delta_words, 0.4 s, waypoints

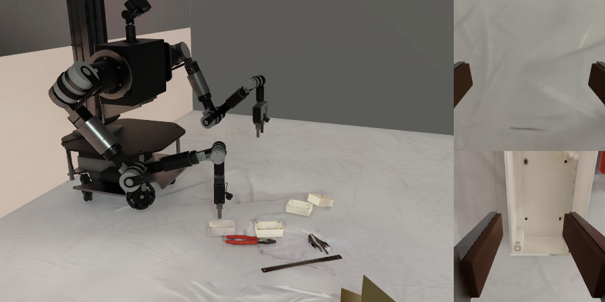R -30 866 1606, 0 100 0, 1 0 -100, 38. L 184 715 2256, 2 100 1, -32 1 -95, 74. Base. Camera 947, 0 34 94, 100 0 0

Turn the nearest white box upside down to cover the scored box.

R left 11 down 37 away 19 tipaway 0 close 1 L right 0 B500500500
